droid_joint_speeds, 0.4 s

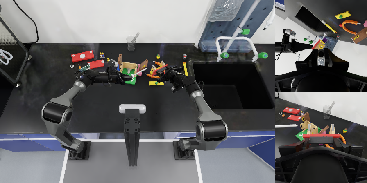R joints 5 79 -53 64 26 105, 387 -179 258, 73 44 -52, 51 -86 -1, 58. L joints -17 94 -63 -79 50 71, 343 18 252, 27 -87 -42, 74 46 -49, 13. Camera -199 -12 1038, 50 -2 -87, -1 -100 2

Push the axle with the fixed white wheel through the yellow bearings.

[0.00, 0.00, 0.00, 0.00, 0.00, 0.00, 0.81, -0.06, 0.06, -0.04, -0.03, -0.04, 0.00, 1.00]
